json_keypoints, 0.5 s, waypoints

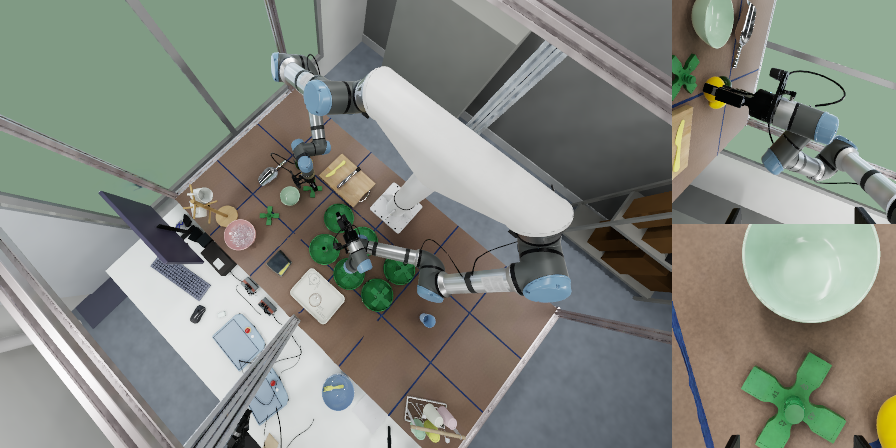R 281 -518 96, 0 0 -100, -30 -95 0, 88. L 347 -208 354, -41 -91 -9, 28 -21 94, 88. Camera 554 -51 1503, -13 -12 -98, -67 74 0
{"right": {"points": [280.8, -518.2, 216.4, 297.7, -466.8, 96.6, 265.1, -569.6, 96.3]}, "left": {"points": [395.9, -99.2, 364.1, 362.1, -220.0, 404.0, 332.2, -196.8, 303.1]}}

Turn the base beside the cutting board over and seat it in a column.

{"right": {"points": [281.2, -518.4, 176.1, 291.9, -486.3, 56.1, 271.4, -550.6, 56.1]}, "left": {"points": [395.9, -99.3, 364.3, 362.2, -220.1, 404.0, 332.2, -196.8, 303.2]}}
